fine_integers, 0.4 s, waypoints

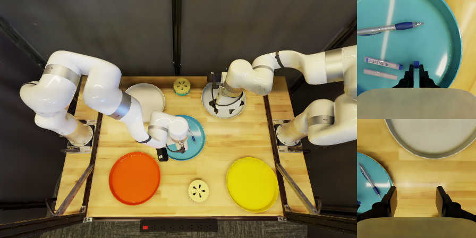R 73 -177 170, -9 0 -100, 1 -100 0, 59. L -56 26 40, 1 -3 -100, -97 -24 0, 9. Camera -306 39 1015, 37 -1 -93, 0 -100 0
7277,-17656,17009,31357,102,-1458,5897,-5625,2609,4026,24605,-19195,426,901

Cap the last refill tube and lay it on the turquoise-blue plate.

7268,-17656,17002,31375,116,-1458,5933,-5614,2536,4787,24575,-19194,442,314
